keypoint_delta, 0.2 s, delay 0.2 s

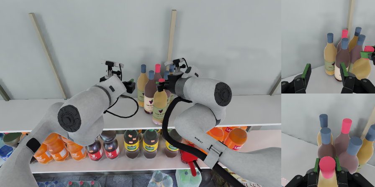R 95 439 602, -41 45 79, 89 0 46, 29. L -75 385 552, 31 29 91, 95 1 -32, 60. Camera 710, -1 64 77, 100 1 0

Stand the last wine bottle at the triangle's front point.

R496509506526495516474495489 L500500500
